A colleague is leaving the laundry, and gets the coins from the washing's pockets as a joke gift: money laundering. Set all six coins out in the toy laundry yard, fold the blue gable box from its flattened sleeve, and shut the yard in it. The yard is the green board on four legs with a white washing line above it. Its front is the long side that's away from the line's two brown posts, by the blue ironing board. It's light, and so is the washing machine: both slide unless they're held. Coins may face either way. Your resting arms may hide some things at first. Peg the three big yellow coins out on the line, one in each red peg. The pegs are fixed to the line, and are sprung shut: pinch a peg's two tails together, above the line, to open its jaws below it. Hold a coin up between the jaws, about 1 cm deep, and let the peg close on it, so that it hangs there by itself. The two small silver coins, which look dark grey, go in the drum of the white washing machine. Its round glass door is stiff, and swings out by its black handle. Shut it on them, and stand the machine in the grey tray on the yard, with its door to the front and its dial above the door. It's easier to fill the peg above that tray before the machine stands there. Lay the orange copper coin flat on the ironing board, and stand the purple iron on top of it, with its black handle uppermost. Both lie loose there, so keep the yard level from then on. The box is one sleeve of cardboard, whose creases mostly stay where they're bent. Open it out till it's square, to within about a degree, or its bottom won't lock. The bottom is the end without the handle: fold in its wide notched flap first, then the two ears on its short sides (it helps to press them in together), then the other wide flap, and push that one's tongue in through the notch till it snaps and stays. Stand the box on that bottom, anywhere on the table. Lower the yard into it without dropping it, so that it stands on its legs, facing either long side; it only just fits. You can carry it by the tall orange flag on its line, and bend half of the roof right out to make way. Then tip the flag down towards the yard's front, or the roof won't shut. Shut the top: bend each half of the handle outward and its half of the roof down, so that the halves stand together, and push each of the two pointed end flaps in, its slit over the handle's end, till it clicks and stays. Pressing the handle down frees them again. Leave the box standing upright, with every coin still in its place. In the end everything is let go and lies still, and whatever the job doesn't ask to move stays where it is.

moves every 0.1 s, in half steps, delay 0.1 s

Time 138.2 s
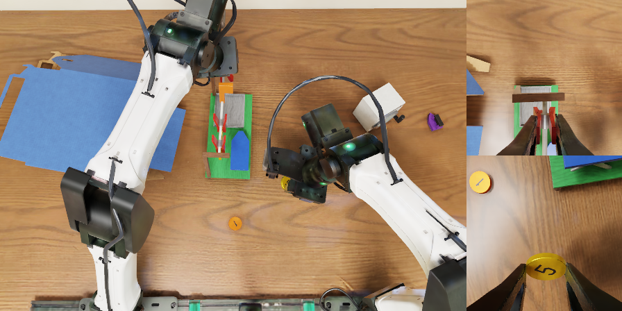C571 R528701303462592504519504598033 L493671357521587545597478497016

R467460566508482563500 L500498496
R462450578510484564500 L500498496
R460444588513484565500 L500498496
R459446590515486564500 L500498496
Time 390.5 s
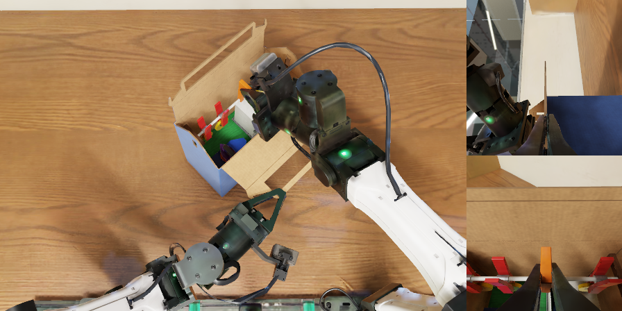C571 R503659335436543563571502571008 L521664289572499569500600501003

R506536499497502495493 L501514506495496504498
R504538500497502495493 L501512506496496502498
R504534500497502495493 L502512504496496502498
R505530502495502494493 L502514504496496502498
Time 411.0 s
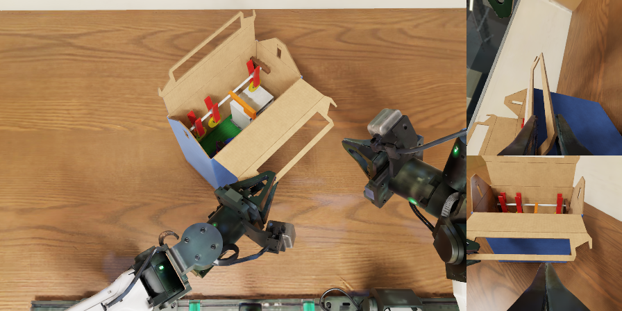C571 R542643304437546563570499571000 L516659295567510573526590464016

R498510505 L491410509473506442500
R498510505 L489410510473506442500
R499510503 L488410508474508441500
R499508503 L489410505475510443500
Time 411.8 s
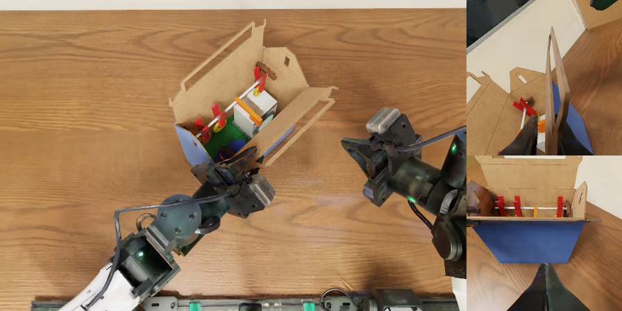C571 R542644304437547562570500571000 L509652303565511575561552440016

L460416439495512461500
L456424426502512468500
L470438441509512476500
L464462448502512481500
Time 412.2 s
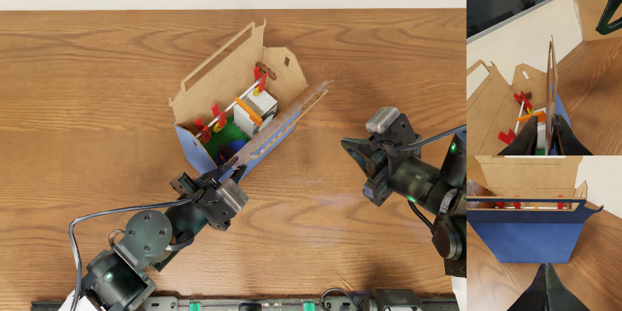C571 R542645304437547562570500571000 L501644296566507575568537437016

L455486448491512486500
L443492465480514485500
L443486483473516480500
L451486494468522480500
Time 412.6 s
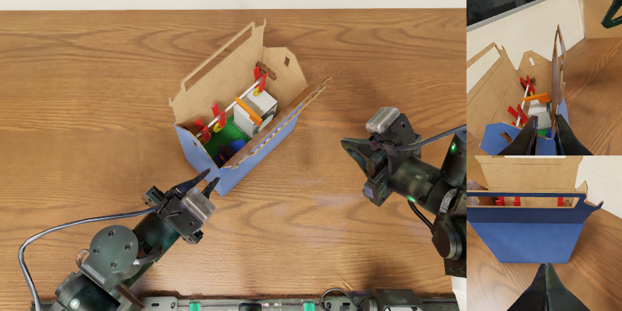C571 R542645304437547562570500571000 L489648293562515577572527436016

L461466488473530475500
L472466491481540478500
L479474497487544482500
L485476501496548486500
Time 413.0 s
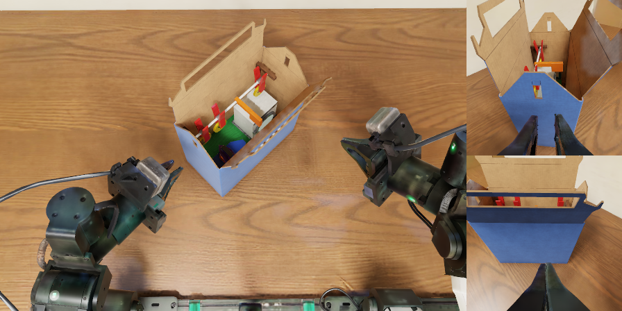C571 R542645304437547562570500571000 L474655298561531573576502435016

L486474509510550493500
L483472519524550500500
L479474530532548502500
L491462522539540504500
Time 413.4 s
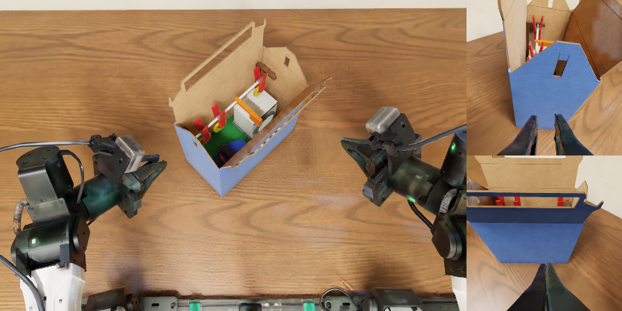C571 R542645304437547562570500571000 L467662303571540558568484428016

L485462529545536505500
L475466536542534504500
L462480551538534506500
L473474541542530504500
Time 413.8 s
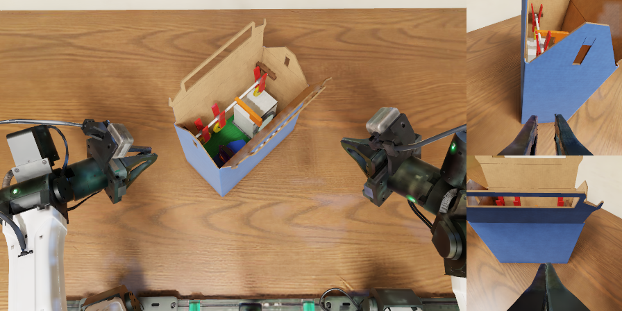C571 R542645304437547562570500571000 L462667308578541547558481421016

L472472549547528506500
L467474556545528505500
L458484566542526504500
L466482558545520505500
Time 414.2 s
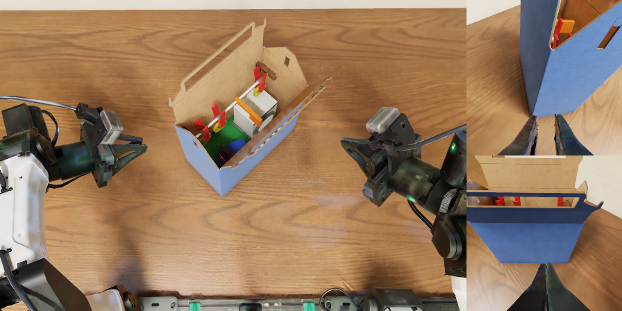C571 R542645304437547562570500571000 L456671314583542538549481415016

L489472556545516505500
L508462554539510504500
L516462552530506499500
L519464544522506496500
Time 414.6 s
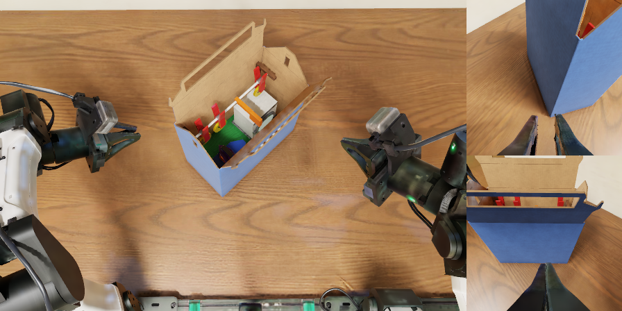C571 R542645304437547562570500571000 L454674321583542536544491410016

L518464538517504494500
L514464535519502493500
L514464533517502494500
L513464532516502492500
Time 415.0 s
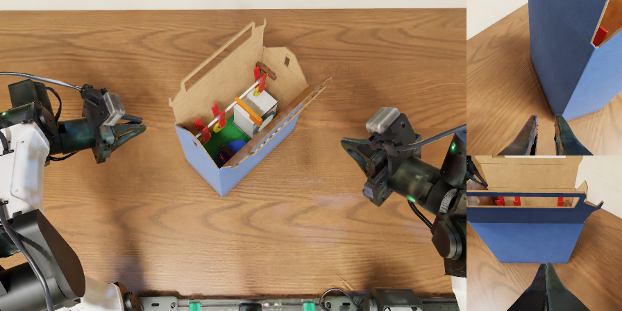C571 R542645304437547562570500571000 L456674325583542536543493410016

L513466532517504494500
L513464532517504494500
L510462526517504494500
L508460521520504495500
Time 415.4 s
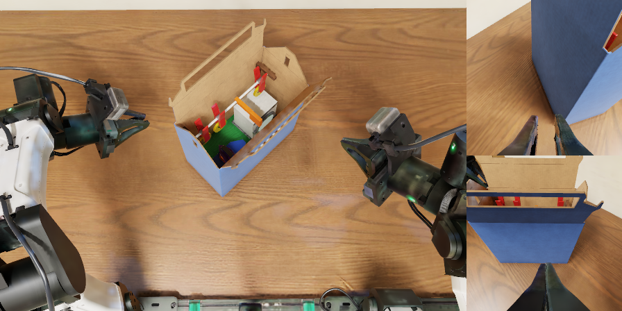C571 R542645304437547562570500571000 L457675327583542536543491410016

L506460517520504495500
L506460517520504495500
L506460517522504494500
L506460517522504494500
L506462517522504494500
